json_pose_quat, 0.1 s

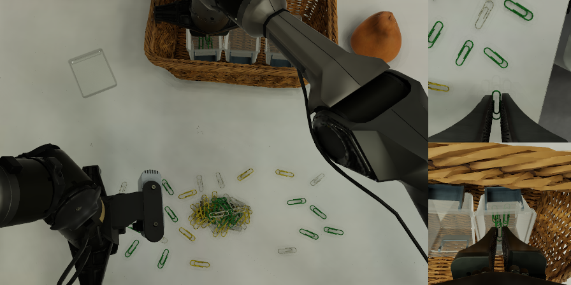R 512 8 57, 35 7 -93, -2 100 7, 6. L 161 151 47, 0 0 -100, -100 -7 0, 6. Camera -8 -1 724, 43 0 -91, -2 -100 -1
{"right": {"position": [0.512, 0.008, 0.057], "rotation": [0.177, -0.002, 0.984, 0.036], "gripper": 0.006}, "left": {"position": [0.161, 0.151, 0.047], "rotation": [0.001, 0.733, -0.681, -0.002], "gripper": 0.006}}

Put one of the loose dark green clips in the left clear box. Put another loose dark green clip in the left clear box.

{"right": {"position": [0.514, 0.010, 0.053], "rotation": [0.182, -0.004, 0.983, 0.039], "gripper": 0.000}, "left": {"position": [0.184, 0.151, 0.056], "rotation": [-0.009, 0.764, -0.645, 0.010], "gripper": 0.000}}
